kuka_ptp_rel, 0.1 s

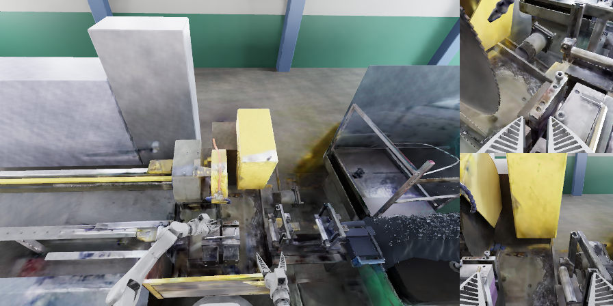R joints -128 3 9 -163 6 -17 6, 334 -260 534, 92 0 -38, 0 -100 -1, 119. L joints 27 43 35 -107 -31 47 -29, 570 18 413, 40 -64 -65, -84 -54 1, 25. Camera -42 -15 1678, 70 -4 -71, -4 -100 2

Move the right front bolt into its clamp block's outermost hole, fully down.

L: PTP_REL {A1 -2.09, A2 -0.43, A3 2.38, A4 2.25, A5 1.54, A6 -2.47, A7 -3.33}
L: GRIP(25.7)
